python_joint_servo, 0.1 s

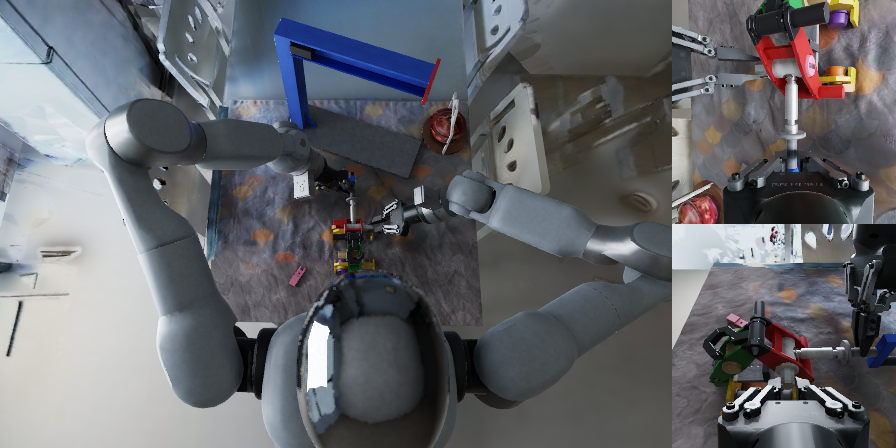R joints 7 32 -74 110 44 -16 -35, 346 -46 110, -2 69 -72, 100 2 -1, 17. L joints -46 -68 121 -99 2 -19 5, 446 4 110, 3 -50 -87, -4 86 -50, 13. Camera -8 28 1217, 31 1 -95, 2 -100 -1
right.servo_j([0.119, 0.560, -1.293, 1.919, 0.773, -0.287, -0.606])
right.gripper.move(0.017)
left.servo_j([-0.805, -1.190, 2.120, -1.727, 0.032, -0.329, 0.087])
left.gripper.move(0.013)

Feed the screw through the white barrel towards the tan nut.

right.gripper.move(0.000)
left.servo_j([-0.816, -1.182, 2.122, -1.760, 0.034, -0.306, 0.090])
left.gripper.move(0.000)
